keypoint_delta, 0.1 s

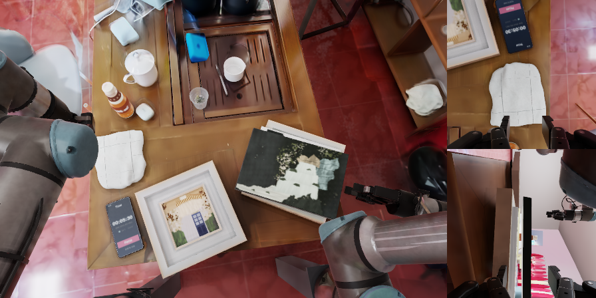R 373 779 126, -95 3 30, -4 -100 -3, 55. L -350 618 229, 0 100 0, -99 0 -13, 43. Camera 851, 0 95 30, 100 0 0

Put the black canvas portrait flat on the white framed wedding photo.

R493503501499473500502523501 L500500500496500500504500501
